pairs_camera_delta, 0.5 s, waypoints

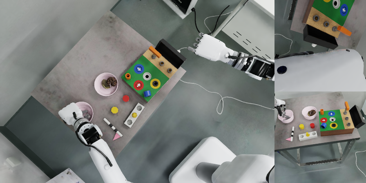R 232 -172 829, -45 0 89, -84 -33 -42, 28, tips -39 125 189, -45 172 208, -50 121 152, -70 125 143, -91 131 136. L -276 109 927, -1 15 99, -67 -73 11, 23, tips 22 99 201, 22 158 213, 33 118 159, 55 122 155, 77 127 151. Camera 1001, 0 -16 -99

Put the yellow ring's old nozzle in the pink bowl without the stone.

R: position x=+0 y=+0 z=+0 grip=+4 index index_x=+0 index_y=+0 index_z=+0 | L: position x=+2 y=+5 z=+21 rotation rx=-0.7 ry=+0.5 rz=-0.9 grip=+18 thumb thumb_x=+0 thumb_y=-5 thumb_z=+0 index index_x=+0 index_y=+5 index_z=+1
